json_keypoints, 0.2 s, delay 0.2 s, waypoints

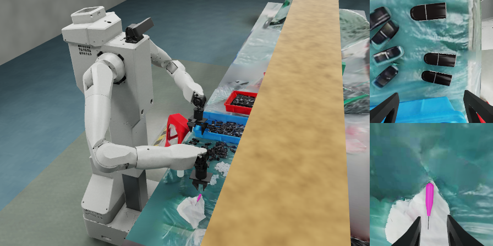R 551 -280 71, 1 1 -100, 100 5 1, 29. L 384 167 81, -1 -16 -99, -99 10 0, 72. Camera 884 -1455 1307, -28 78 -56, 94 34 0
{"right": {"points": [549.6, -281.8, 191.0, 526.4, -281.5, 70.8, 575.0, -279.3, 71.3]}, "left": {"points": [385.9, 186.3, 198.9, 338.8, 171.4, 80.3, 430.1, 161.9, 80.8]}}

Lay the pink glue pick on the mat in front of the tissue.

{"right": {"points": [551.0, -281.3, 190.9, 526.6, -281.5, 70.9, 574.5, -279.2, 70.8]}, "left": {"points": [379.2, 179.6, 191.8, 330.7, 165.2, 73.4, 423.2, 153.0, 73.7]}}
